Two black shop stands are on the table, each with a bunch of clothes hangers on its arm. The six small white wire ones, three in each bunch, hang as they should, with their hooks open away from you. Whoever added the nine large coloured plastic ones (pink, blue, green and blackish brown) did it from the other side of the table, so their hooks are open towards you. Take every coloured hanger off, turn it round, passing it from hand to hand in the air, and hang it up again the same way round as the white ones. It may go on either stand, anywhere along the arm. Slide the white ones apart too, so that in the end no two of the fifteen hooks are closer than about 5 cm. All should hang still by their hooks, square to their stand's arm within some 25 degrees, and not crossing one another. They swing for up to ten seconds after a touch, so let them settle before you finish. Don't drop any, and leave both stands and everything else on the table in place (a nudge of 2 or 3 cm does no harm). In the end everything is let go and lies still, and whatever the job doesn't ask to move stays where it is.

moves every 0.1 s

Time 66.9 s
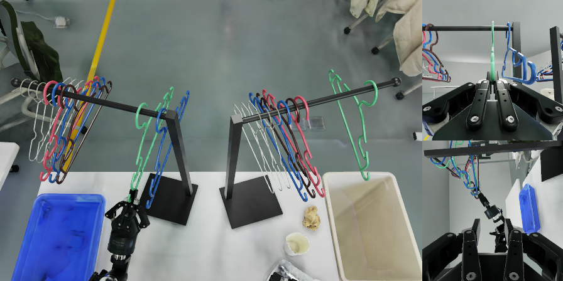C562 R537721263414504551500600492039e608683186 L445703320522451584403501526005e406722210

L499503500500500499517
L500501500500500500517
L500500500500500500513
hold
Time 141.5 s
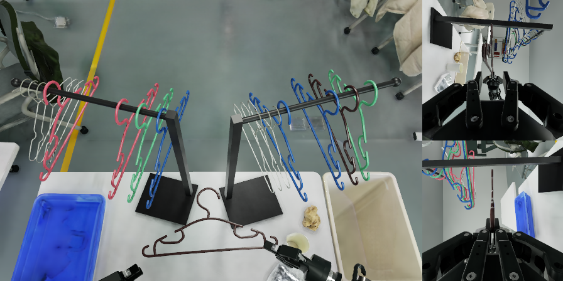C562 R535725285412507547505600493006e608693204 L450723271582507556499599490039e379684189

R495500501497498504495
R496500501498499503495e501498508
R498500502e502495506
R501499501
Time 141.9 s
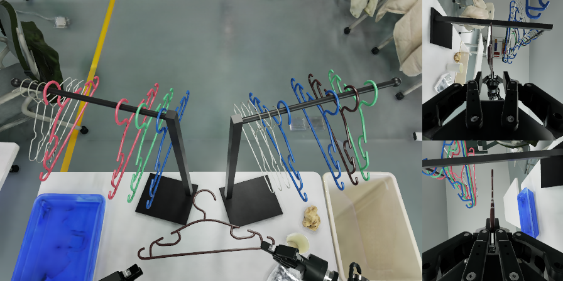C562 R533725284411506545502600490006e608693206 L450723271582507556499599490039e379684189

R502498502
R502499501
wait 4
L504501507500502499500
L509502514500504499500
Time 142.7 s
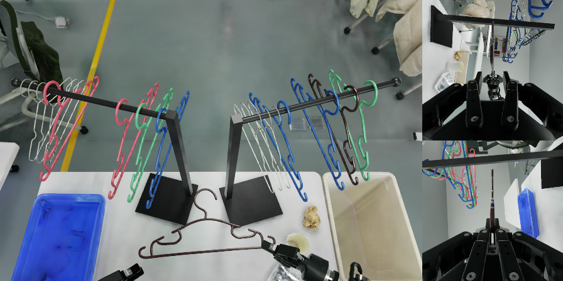C562 R534725285411506545501600490006e608692206 L451724272583507555499599489039e379686190

L507499512501503499500
L506498511501503499485
L507501511500503499485
L507500512501503499489
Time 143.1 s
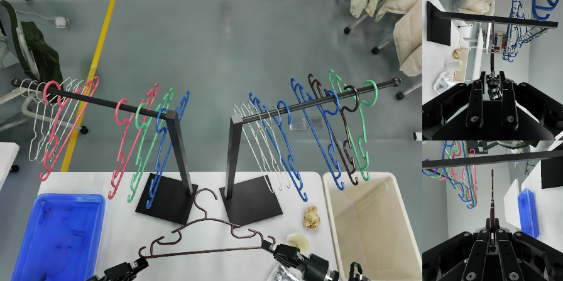C562 R534725285411506545501600490006e608692206 L454725276586506551499599489025e379690195

L506499510e497502517
L504499508500502499500e496498516
L502498508
L503499507500502500500
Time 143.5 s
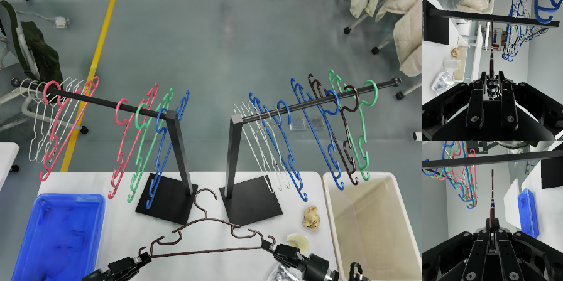C562 R534725285411506545501600490006e608692206 L456725279587505549500599489024e379691200

L504500506
L504500506501501500500
L503500504
L501500502500501500476e497497508
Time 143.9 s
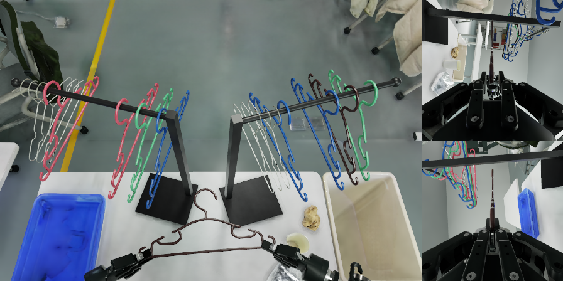C562 R534725285411506545501600490006e608692206 L457725280588505547500599489018e379693202

L500500501500501500476e497495507
L499498502501500500487
L499499502500499500495
L499500502500499500495
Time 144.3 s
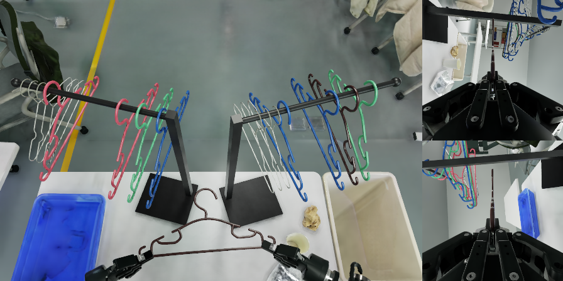C562 R534725285411505545501600490006e608692206 L458725280588505547500599489005e378692203

L499500501500500500495
hold
hold
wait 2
R500501500500500500535
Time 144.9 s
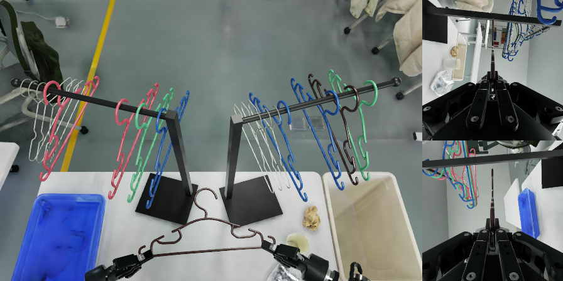C562 R534725285411505545501600490009e608692206 L457725281588505547500599489005e378692203

R500501500500500500535
R499500500500500500527
R499500500500500500508
hold
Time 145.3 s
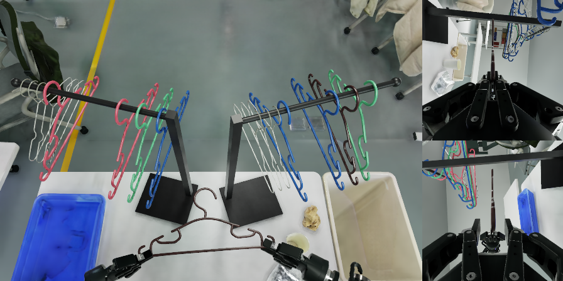C562 R534725285411506545501600490039e608692206 L457725281588505547500599489005e378692203

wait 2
R502499493
R505499486501501500500
R510499477501503499500 L496499500502499502495
R512500471500503499500 L493499501503498503495
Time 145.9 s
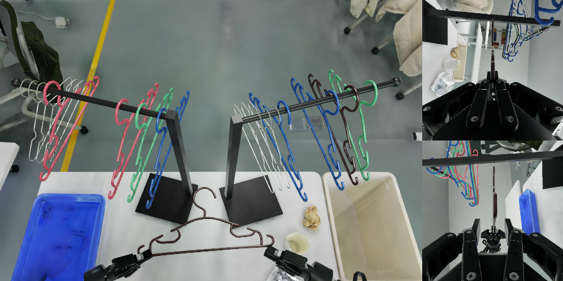C562 R536723279412504548501600493039e610689202 L456724281588505548499600491005e378690202

R510501473499502499500 L485500501505495507495
R508501479 L479499500507493510495
R505501488 L474500499508492513495
R502502496 L471501499508491514495
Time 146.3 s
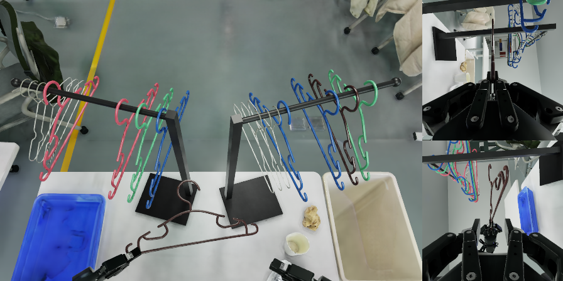C562 R538724272413505549501600491039e611683197 L447723283581511558485599502005e376683198

L470500498508491515495
Re497505494 L471501497508491515495
Re497506493 L471501497508492515495e501481482
L472501498508492515495e504487479
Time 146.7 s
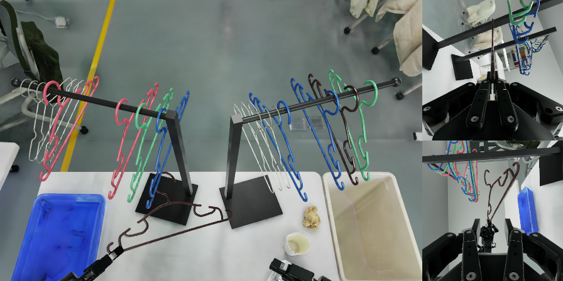C562 R538724272413505549501600492039e611684196 L435720284570517570464592514005e375673193

L472503498507490514495
L473502498508490514495
L474500499508491515495
L475498500508491515495
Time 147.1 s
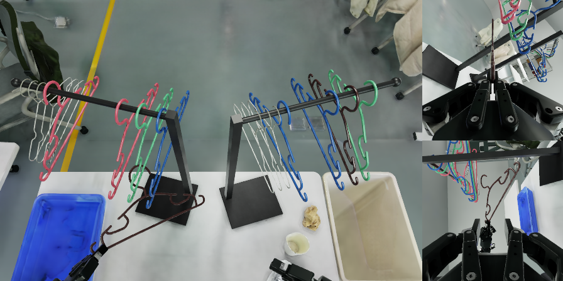C562 R538724272413505549501600492039e611684196 L424719285555519581444580520005e377668187

L477496501508492514495e509500479
L478494501508492514495e510505477
L478492504510491513495
Re498503495 L481490506511492514495
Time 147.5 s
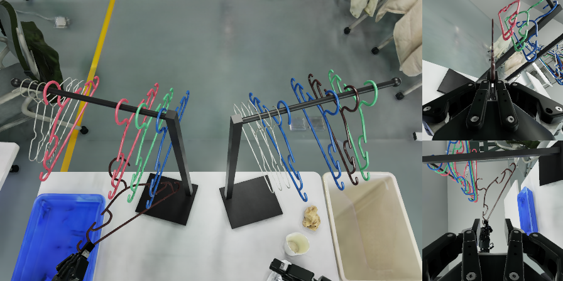C562 R538724272413505549501600492039e610685196 L416715287542517589426563523005e379669181

Re498504495 L486487509512493514495
L490487511513494513495
L493486514514495513495
L495483517514495513495
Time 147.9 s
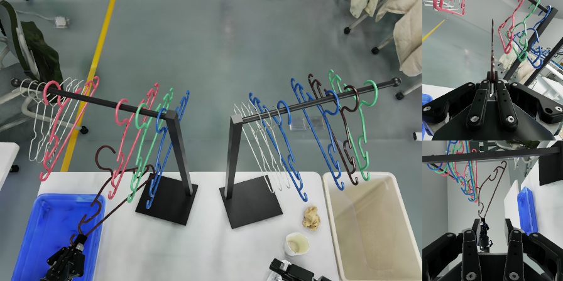C562 R538724272413505549501600491039e610685195 L412710291532507594414543526005e380673180

L496482519515496513495
L498481519515496512495
L498479520516496512495
L499478519517496511495
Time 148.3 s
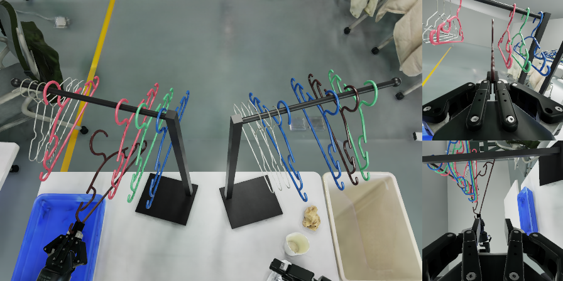C562 R538724272413505549501600492039e610686195 L411703298527493596406520528005e380681183

L498476519518496510495
L498473519518496509495
L499473518517497505495
L499474517516498502495
